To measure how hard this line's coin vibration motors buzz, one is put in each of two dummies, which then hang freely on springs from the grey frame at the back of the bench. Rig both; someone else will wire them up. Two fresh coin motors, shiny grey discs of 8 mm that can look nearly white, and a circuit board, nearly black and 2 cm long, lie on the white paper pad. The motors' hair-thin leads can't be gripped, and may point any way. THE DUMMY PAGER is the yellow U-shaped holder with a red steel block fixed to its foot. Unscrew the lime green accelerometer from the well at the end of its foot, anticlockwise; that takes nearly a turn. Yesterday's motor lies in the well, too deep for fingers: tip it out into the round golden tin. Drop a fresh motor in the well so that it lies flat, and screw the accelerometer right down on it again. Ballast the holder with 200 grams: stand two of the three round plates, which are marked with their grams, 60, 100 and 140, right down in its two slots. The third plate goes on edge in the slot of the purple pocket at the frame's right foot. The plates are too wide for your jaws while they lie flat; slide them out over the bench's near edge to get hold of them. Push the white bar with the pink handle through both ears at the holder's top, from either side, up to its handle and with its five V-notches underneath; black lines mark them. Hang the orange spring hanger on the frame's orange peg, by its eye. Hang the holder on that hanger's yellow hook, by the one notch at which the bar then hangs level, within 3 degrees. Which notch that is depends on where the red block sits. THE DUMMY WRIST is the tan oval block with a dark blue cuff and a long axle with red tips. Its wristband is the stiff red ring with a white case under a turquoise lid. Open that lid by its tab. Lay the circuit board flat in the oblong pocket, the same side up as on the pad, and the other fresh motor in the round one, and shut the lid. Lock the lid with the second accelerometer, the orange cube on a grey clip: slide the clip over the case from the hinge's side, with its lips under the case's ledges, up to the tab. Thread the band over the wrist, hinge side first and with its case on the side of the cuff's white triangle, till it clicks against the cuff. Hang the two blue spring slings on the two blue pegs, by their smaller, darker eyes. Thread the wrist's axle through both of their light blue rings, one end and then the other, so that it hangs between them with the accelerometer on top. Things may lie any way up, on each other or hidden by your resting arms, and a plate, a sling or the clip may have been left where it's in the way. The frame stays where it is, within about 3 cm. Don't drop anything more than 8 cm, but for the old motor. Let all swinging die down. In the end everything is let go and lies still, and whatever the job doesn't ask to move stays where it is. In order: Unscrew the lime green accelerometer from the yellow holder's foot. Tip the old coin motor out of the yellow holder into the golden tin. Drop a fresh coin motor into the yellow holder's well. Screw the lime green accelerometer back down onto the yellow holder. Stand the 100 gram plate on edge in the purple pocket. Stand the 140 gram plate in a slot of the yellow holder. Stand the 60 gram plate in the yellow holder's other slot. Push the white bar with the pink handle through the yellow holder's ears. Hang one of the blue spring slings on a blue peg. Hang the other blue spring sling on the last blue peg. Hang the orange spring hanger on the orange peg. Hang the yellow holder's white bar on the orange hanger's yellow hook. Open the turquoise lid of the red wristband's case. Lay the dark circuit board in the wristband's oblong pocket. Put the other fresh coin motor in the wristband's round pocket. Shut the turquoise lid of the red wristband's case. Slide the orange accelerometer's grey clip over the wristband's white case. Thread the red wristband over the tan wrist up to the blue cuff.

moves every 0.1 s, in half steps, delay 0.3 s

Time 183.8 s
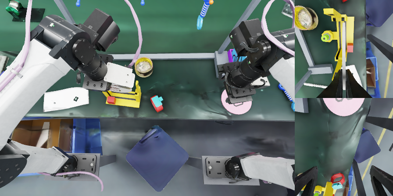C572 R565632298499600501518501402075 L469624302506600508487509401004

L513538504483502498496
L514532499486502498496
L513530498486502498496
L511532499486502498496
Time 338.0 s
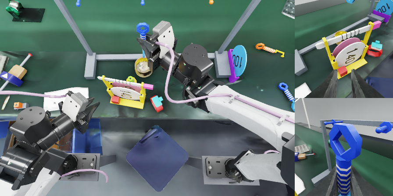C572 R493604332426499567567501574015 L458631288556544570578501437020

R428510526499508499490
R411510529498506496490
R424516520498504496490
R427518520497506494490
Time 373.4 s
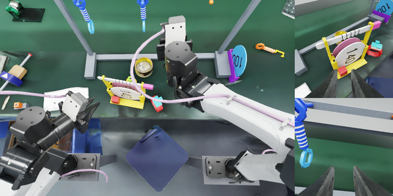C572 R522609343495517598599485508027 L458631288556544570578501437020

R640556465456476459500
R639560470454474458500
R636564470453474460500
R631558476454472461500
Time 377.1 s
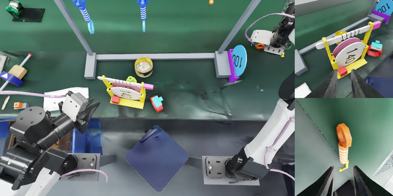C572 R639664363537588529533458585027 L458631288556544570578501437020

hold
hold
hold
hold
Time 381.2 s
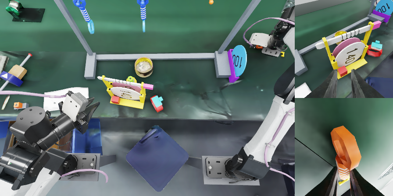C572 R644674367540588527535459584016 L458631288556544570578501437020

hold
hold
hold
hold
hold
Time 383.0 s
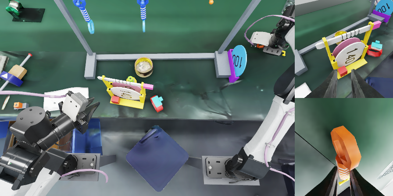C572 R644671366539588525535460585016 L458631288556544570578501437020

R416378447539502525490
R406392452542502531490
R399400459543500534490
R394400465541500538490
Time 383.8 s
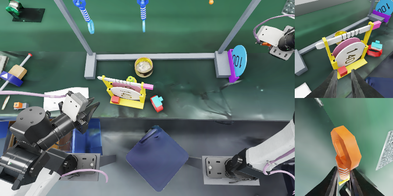C572 R625644349523587543544452576016 L458631288556544570578501437020

R375408464532494551490
R374414466526492554490
R374418466524492557490
R371422469520490559490
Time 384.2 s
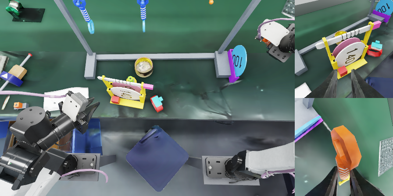C572 R610630344506582557553449568016 L458631288556544570578501437020

R370426470517488562490
R364428476514484564490
R360430481511482567490
R352436490509478570490
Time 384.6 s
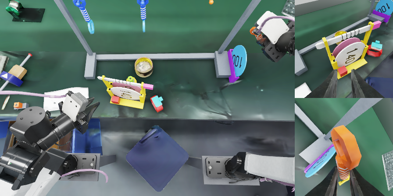C572 R593619340486574565562455565016 L458631288556544570578501437020

R350436498507476572490
R360442508506476568490
R372448516504476564490
R398466520501478555490
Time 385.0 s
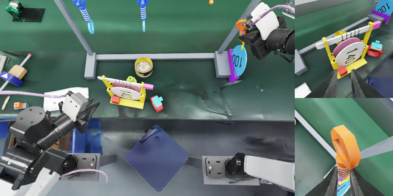C572 R573611339460565565567472569016 L458631288556544570578501437020

R415478522499480545490
R434478516502484537490
R444476511503486530490
R456474506505488524490
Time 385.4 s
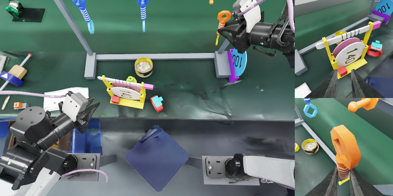C572 R556607342438552559565490576016 L458631288556544570578501437020

R468478503505490518490
R477478501506492514490
R481478497506494511490
R484480496506494508490
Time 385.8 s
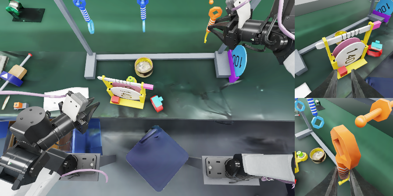C572 R549607345430545556562499578016 L458631288556544570578501437020

R486482495506494508490
R486482495506494508490
R487482493505494507490
R490486493504494504490
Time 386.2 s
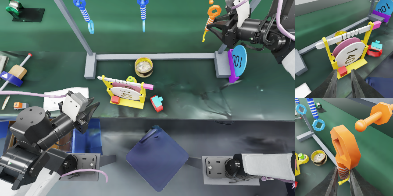C572 R548607346429544555562501579016 L458631288556544570578501437020

R493492493
R496494496
R498496496
R500498497
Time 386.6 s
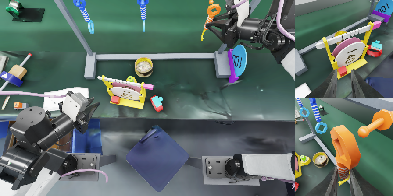C572 R547605345427541554560501580016 L458631288556544570578501437020

hold
R503498497
hold
R501498499
R501496499
R501496499
R501496499
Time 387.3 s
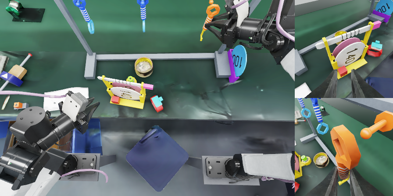C572 R546605345426540554559501581016 L458631288556544570578501437020

hold
hold
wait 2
R500502508500506500490
R501502514501508501490
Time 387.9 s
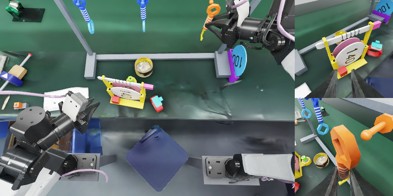C572 R546605345426540554559500581016 L458631288556544570578501437020

R501502514501508501490
R499502518501510501490
R498500523501512501490
R498502526501514501490
R501504523501512501490
R502506521501512501490
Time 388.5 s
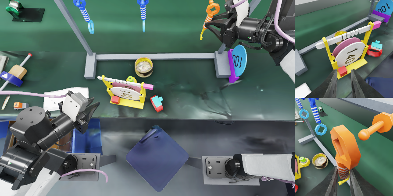C572 R546605346427540556561501579016 L458631288556544570578501437020

R502506521501510501490
R502506518501508501490
R502504515501506501490
R502506513
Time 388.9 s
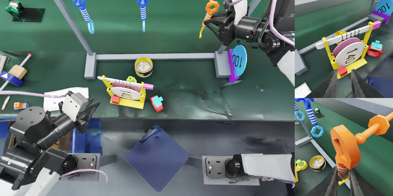C572 R546605348430539559565500576016 L458631288556544570578501437020

R501508511
R501508511
R500506508
R502508507
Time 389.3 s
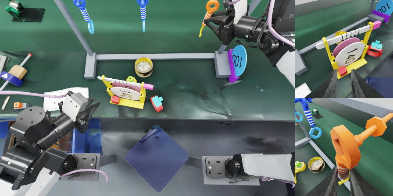C572 R546605349431539561566500575016 L458631288556544570578501437020

R500508506
R499510504
R500508503
R499506501
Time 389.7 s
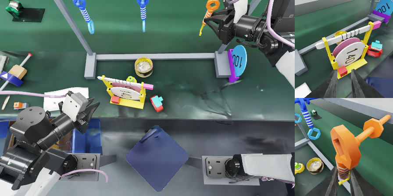C572 R546604349431538562567500574016 L458631288556544570578501437020

hold
hold
R500500503
R500500508
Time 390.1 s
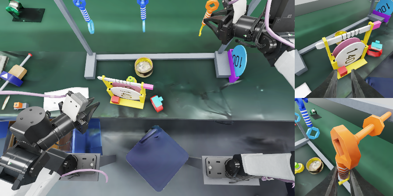C572 R546605350431539562567500574016 L458631288556544570578501437020

R499498513
R501494517
R499484518
R502480521
R505484521
R507490520
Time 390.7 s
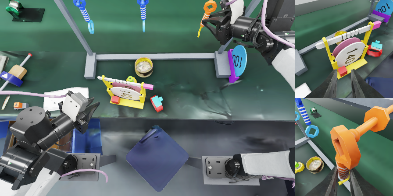C572 R545607351431540560566502575016 L458631288556544570578501437020

R506492514
R505494510
R505494507
R504494504
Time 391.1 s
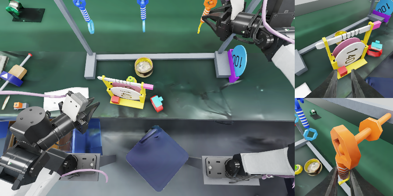C572 R545606353431538561566501575016 L458631288556544570578501437020

R504494504
R504494504
R504494504
R504496501
R503496500
R501496499
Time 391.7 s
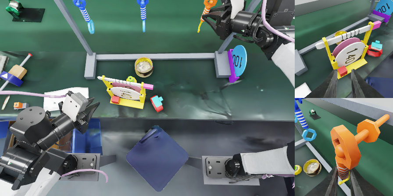C572 R545606354431539561567500575016 L458631288556544570578501437020

R500496500
R499496499
R500496500
R500496500
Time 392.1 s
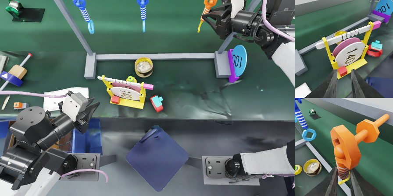C572 R545606354431539561567501575016 L458631288556544570578501437020

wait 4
R500498503501492499490
R499498507501486499490
R498500511501478499490
R496506510500470500490
R494510503500470500490
R494512500499470501490
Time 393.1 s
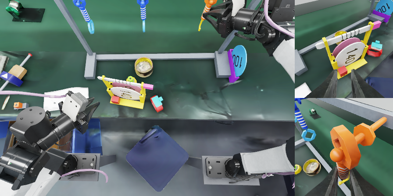C572 R546605356430539560565500576016 L458631288556544570578501437020

R493514496497470500490
R494512495496474502490
R494514492496478502490
R495514487496486502490
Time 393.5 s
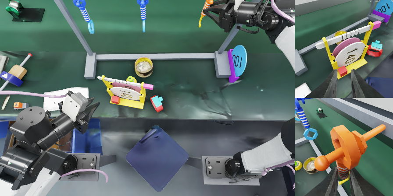C572 R546605359424539552556498583016 L458631288556544570578501437020

R495514487496490502490
R497512489494492503490
R497510492494494503490
R498510493496496504490
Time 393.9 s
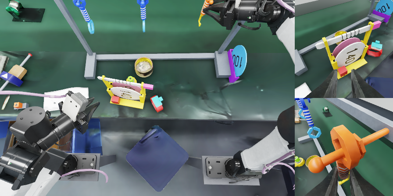C572 R546605359420539546549498587016 L458631288556544570578501437020

R500510494
R501508496
R500510497
R499510499
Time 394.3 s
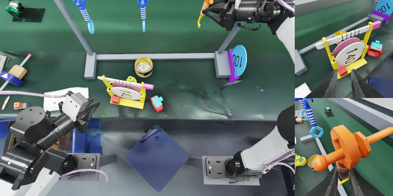C572 R545605359419539544547499588016 L458631288556544570578501437020

R500506500
hold
hold
hold
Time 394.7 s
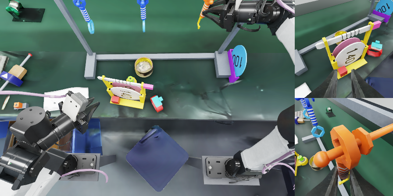C572 R545606358418539543546500589016 L458631288556544570578501437020

R500500500500500500516
R500500500499500499516
R500500500499500499514
hold
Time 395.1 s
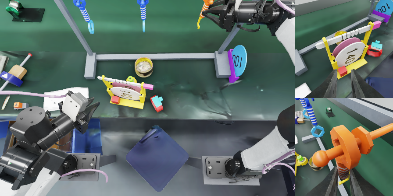C572 R545606358418538543546500589017 L458631288556544570578501437020

hold
hold
hold
hold
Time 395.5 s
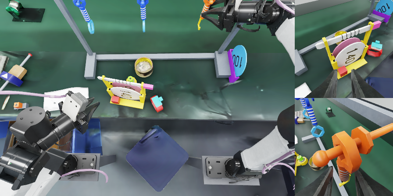C572 R545606358418539543546500589031 L458631288556544570578501437020

hold
hold
hold
hold
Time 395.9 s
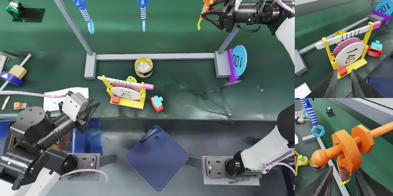C572 R545606358418539542546501589031 L458631288556544570578501437020

hold
R504494498 L500500503499492501500
R507488495503500500500 L500496506497486503500
R512480492504500498500 L498482517496468502500
R518474489506502500500 L493464531496452502500
R522468485506502500500 L488468549501434499500
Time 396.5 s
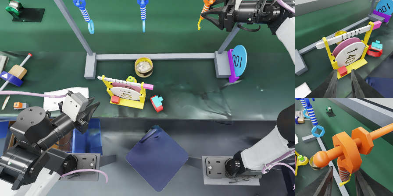C572 R545606358418539542546500589031 L458631288555545570578501438020

R523466481506500500500 L480480563508422497500
R523462475506500500500 L470518559515424492500
R524456471507498501500 L466536552519430488500
R521454468507498501500 L466544543521446486500
